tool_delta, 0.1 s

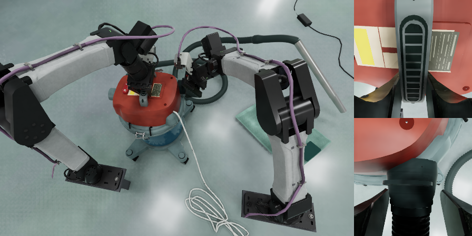R -12 638 446, -75 65 12, 17 1 99, 69. L -165 561 383, 5 96 26, 98 0 -18, 28. Camera 1000, -8 90 44, 100 9 0

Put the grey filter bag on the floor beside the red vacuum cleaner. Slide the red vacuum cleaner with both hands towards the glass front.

R497494506501500501458 L509497497501504499472
